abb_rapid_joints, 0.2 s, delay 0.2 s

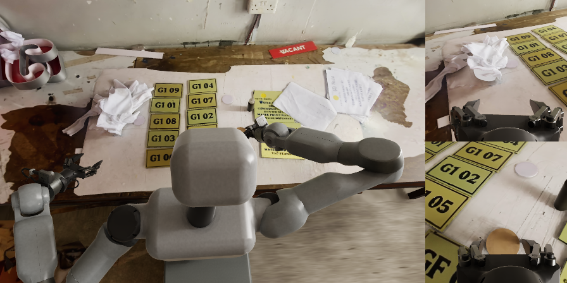R joints 82 26 -136 125 106 -19 13, 466 -202 9, 51 33 -80, 54 -84 0, 70. L joints 134 -49 -113 -123 -52 34 48, 301 451 134, 77 -30 -56, -38 -92 -3, 89. Camera -139 -24 1092, 46 -3 -89, -5 -100 1
T_ROB_R: MoveAbsJ [82.5,26.3,-136.4,124.9,106.3,-19.2,12.8], vmax, fine, tool0;
T_ROB_R: g_MoveTo 70.1;
T_ROB_L: MoveAbsJ [134.1,-48.5,-113.4,-123.4,-52.1,33.7,47.9], vmax, fine, tool0;
T_ROB_L: g_MoveTo 89.4;

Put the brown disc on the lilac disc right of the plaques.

T_ROB_R: MoveAbsJ [81.6,26.8,-135.8,124.5,106.5,-18.6,12.8], vmax, fine, tool0;
T_ROB_R: g_MoveTo 69.3;
